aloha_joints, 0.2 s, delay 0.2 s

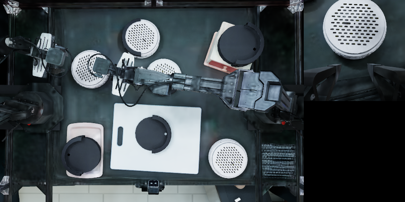R joints -11 38 -19 -7 37 11, 131 150 62, 16 52 -84, -96 29 0, 5. L joints 77 -22 55 -27 58 103, 176 343 78, -8 -39 -92, -98 22 -1, 49. Camera 2 -5 867, 3 1 -100, 0 -100 -1
[1.338, -0.385, 0.963, -0.469, 1.009, 1.794, 0.80, -0.185, 0.657, -0.334, -0.118, 0.646, 0.197, 0.08]

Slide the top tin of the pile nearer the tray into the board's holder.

[1.338, -0.385, 0.963, -0.469, 1.009, 1.794, 0.81, -0.196, 0.650, -0.349, -0.112, 0.639, 0.188, 0.06]
